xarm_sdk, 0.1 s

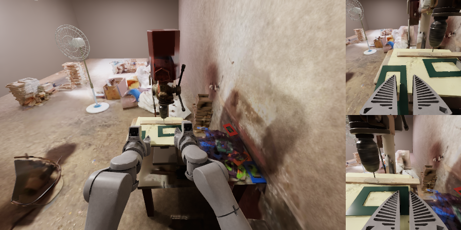R 651 -20 28, 94 9 -33, 9 -100 -2, 21. L 572 174 34, 89 7 -45, 7 -100 -2, 42. Base. Camera 45 25 511, 84 0 -54, 0 -100 0
right.set_servo_cartesian([650.7, -20.1, 27.8, -176.1, -70.6, 1.5])
right.set_gripper_position(149)
left.set_servo_cartesian([572.2, 173.9, 33.9, -177.8, -63.2, 1.9])
left.set_gripper_position(297)
base.move(0.0, 0.0, 0.0)

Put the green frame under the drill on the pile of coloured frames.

right.set_servo_cartesian([650.8, -20.0, 27.8, -175.8, -70.8, 1.2])
right.set_gripper_position(0)
left.set_servo_cartesian([572.2, 173.8, 33.6, -177.7, -63.2, 1.9])
